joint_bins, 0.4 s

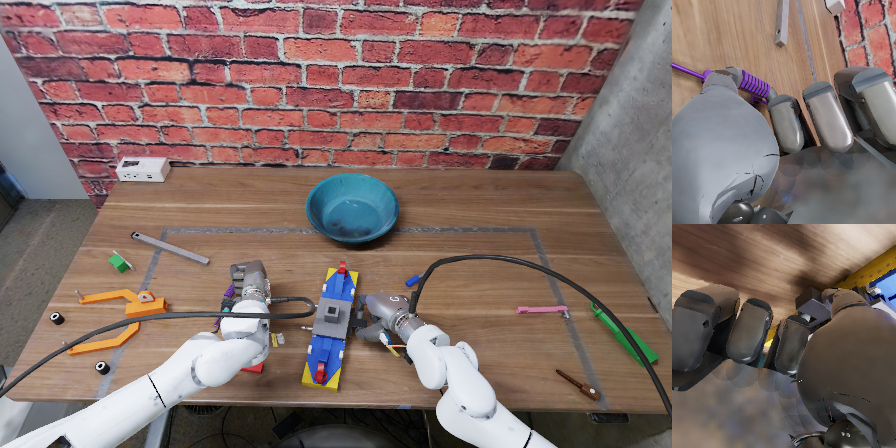R joints -53 -40 -40 -121 -42 -35 17, 490 -35 32, 9 47 -88, -99 16 -2, 19, tips -18 -142 245, -16 -170 246, -3 -137 150, 18 -140 143, 34 -151 127. L joints 36 47 51 -111 109 -3 -45, 564 270 43, 32 81 -50, 93 -36 1, 29, tips -45 147 237, -45 185 237, -19 146 142, 0 150 131, 19 159 122. Camera 41 8 890, 66 1 -75, 2 -100 0

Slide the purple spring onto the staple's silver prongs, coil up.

128 128 128 128 128 128 128 0 128 128 128 128 128 128 128 128 128 128 128 128 128 128 128 129 129 127 127 128 130 129 150 124 119 130 124 137 129 128 128 128 128 128 128 128 128 128
